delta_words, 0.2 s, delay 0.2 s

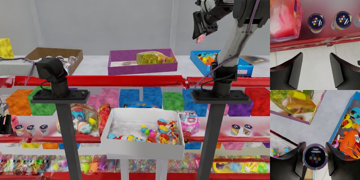R 303 188 981, -37 56 74, 89 -1 45, 45. L -701 676 883, 11 61 79, 99 1 -14, 60. Camera 763, 0 44 90, 100 0 0

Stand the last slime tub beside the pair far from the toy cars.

R right 51 down 16 near 51 tipnear 1 tipleft 1 close 11 L right 1 down 2 tipaway 0 open 1
